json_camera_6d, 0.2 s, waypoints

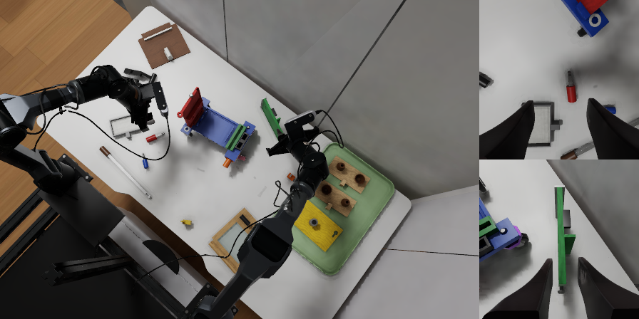R 136 -89 1122, -28 -48 83, 91 -41 7, 26. L -277 -139 1102, 16 24 96, 32 91 -27, 52. Camera 1191, 0 -22 -98
{"right": {"position": [0.136, -0.089, 1.122], "rotation": [-0.305, -0.775, -0.554, 0.911, -0.407, 0.068], "gripper": 0.026}, "left": {"position": [-0.277, -0.139, 1.102], "rotation": [0.936, -0.345, -0.067, 0.315, 0.908, -0.275], "gripper": 0.052}}

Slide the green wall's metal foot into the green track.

{"right": {"position": [0.136, -0.085, 1.125], "rotation": [-0.303, -0.779, -0.549, 0.907, -0.412, 0.085], "gripper": 0.026}, "left": {"position": [-0.275, -0.143, 1.104], "rotation": [0.937, -0.339, -0.083, 0.308, 0.916, -0.258], "gripper": 0.052}}
